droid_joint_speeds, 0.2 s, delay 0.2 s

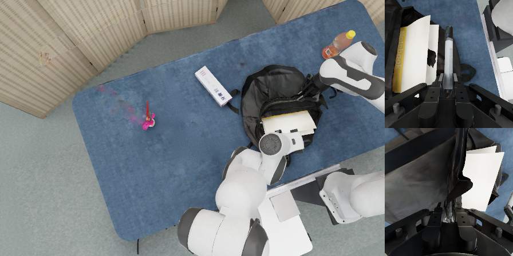R joints 6 2 -9 -142 36 128 34, 428 -187 138, -13 46 -88, -93 26 28, 12. L joints -99 -25 66 -169 5 170 14, 251 -44 129, -5 -41 -91, -99 12 0, 15. Camera 248 360 1383, 15 -5 -99, -31 -95 0

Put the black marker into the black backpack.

[0.00, 0.00, 0.00, 0.00, 0.00, 0.00, 0.00, 1.00, -0.98, 0.03, 0.91, 0.06, -0.18, 0.31, 0.08, 1.00]
